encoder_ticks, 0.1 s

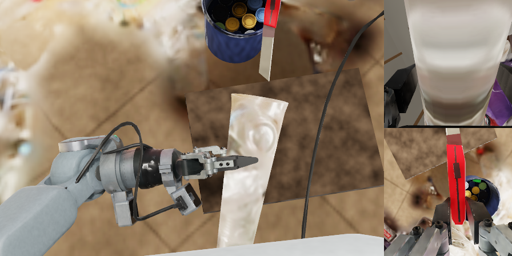R joints 49 67 -100 75 22 33 -72, 520 -151 428, -13 -5 -99, 29 95 -8, 17. L joints 49 -60 29 -71 103 -24 -67, 279 -98 323, -5 -96 26, 31 -27 -91, 76. Camera 101 18 1205, 26 -3 -97, -10 -100 0
2608,2808,914,2897,2296,2427,1227,17,2603,1367,2372,1237,3221,1775,1284,76

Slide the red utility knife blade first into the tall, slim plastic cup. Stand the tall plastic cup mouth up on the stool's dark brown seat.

2617,2796,912,2940,2281,2401,1244,0,2602,1366,2372,1238,3222,1776,1284,35
